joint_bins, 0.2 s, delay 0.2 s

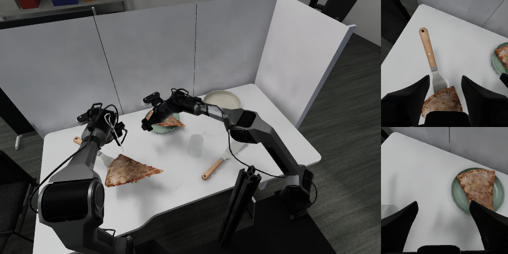R joints 44 138 -127 -3 47 12, 465 99 132, 47 39 -79, 53 -84 -11, 99. L joints -13 85 -67 22 54 -48, 359 290 198, 42 20 -89, 44 -90 0, 59. Camera -201 155 822, 63 -22 -75, -33 -94 0

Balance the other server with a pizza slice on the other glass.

119 134 128 131 123 123 255 118 130 130 125 122 138 153
